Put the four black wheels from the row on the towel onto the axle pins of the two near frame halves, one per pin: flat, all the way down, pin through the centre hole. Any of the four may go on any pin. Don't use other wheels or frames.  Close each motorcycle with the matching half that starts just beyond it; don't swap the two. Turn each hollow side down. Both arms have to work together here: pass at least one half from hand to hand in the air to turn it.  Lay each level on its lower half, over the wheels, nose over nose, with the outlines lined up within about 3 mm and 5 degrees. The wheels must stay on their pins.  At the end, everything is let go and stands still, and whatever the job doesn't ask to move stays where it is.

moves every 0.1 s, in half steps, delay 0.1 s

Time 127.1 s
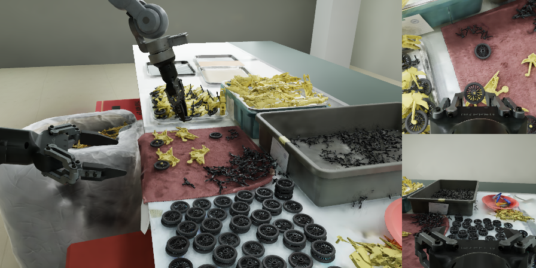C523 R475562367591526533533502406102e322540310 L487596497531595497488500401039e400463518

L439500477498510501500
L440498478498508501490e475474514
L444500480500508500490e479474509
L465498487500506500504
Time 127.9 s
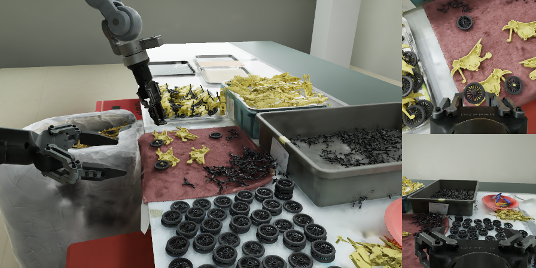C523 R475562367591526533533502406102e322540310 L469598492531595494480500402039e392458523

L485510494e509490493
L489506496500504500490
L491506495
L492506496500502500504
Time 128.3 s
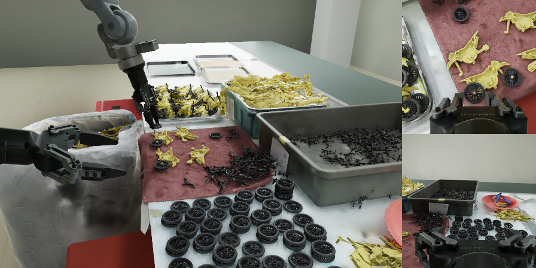C523 R475562367591526533533502406102e322540310 L466600491530595493478500402039e392458522

L495508496
L497512500500500500490
L500508500
L503502500502500499504
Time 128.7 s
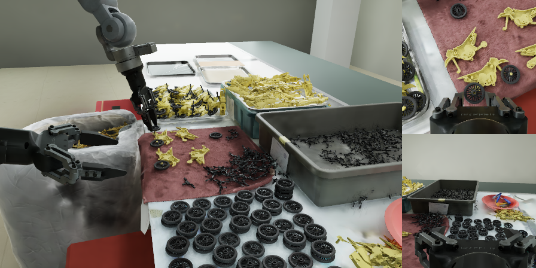C523 R475562367591526533533502406102e322540310 L465602491530595492478499402039e393458522

L504500499
L503500498500500500490
hold
L502498499499500498504
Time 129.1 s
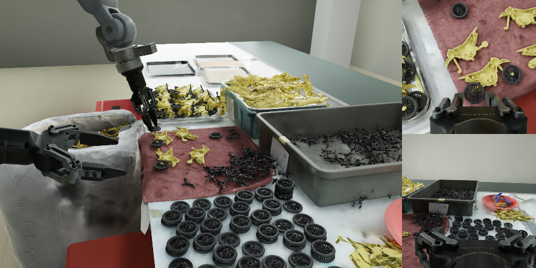C523 R475562367591526533533502406102e322540310 L465602491530595493478500402039e393458522

hold
L500500497500500500490e505496496
Le506494495
L501498502500502500504
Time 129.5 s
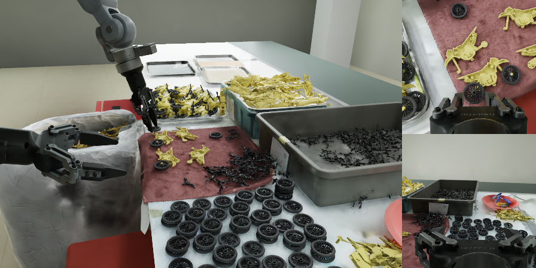C523 R475562367591526533533502406102e322540310 L465602491530595493478500402039e393458522

hold
L501500504500500500490
hold
hold
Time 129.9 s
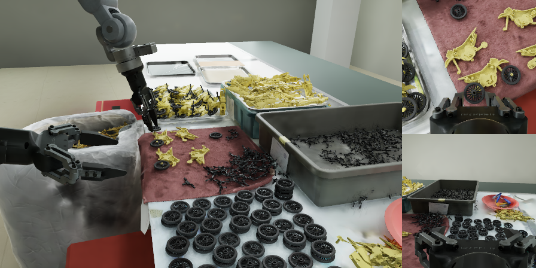C523 R475562367591526533533502406102e322540310 L465602491531595493478500403039e393458522

L499500498500500500504
hold
L500500500500500500490
hold
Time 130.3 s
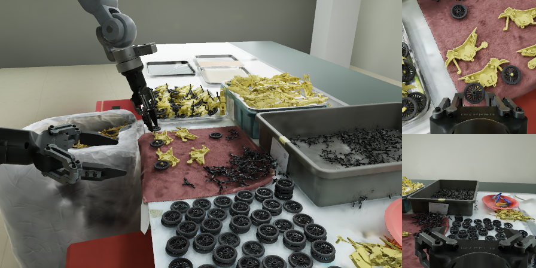C523 R475562367591526533533502406102e322540310 L465602491531595493478500403039e393458522

L500500500500500500504
L502506499
L500510500500500500490
L500510500
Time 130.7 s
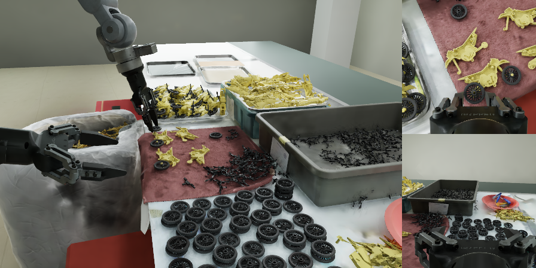C523 R475562367591526533533502406102e322540310 L465603491531595493478500403039e394458522

L500504500500500500504
hold
L499500498500500500490
L500504497
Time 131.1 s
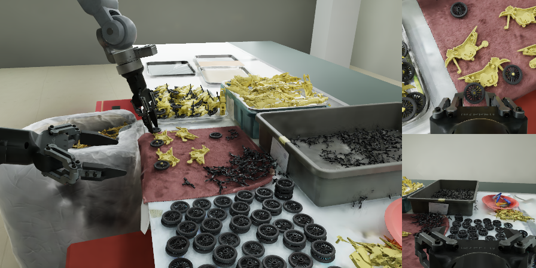C523 R475562367591526533533502406102e322540310 L465603491530595493478500403039e394459522

L500510497
L500510500500500500504
L501506502
L503502500500500500514
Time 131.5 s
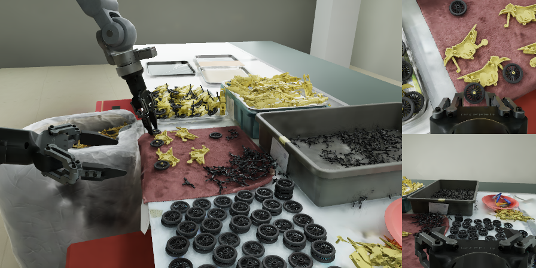C523 R475562367591526533533502406102e322540310 L465605491530595493478500403039e395459521

L502502499500500500507
hold
hold
hold
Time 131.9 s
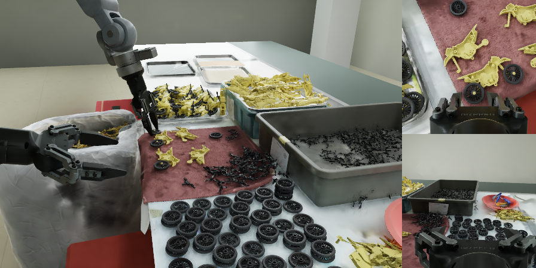C523 R475562367591526533533502406102e322540310 L465605491530595493478500403046e395459521

hold
L514460499
L529420498
L559436498
L569480495
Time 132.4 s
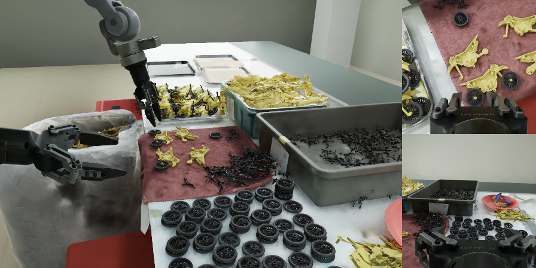C523 R475562367591526533533502406102e322540310 L469596491530595493478500403046e394456521

L573504499
L551502504
L551500504
L560504499
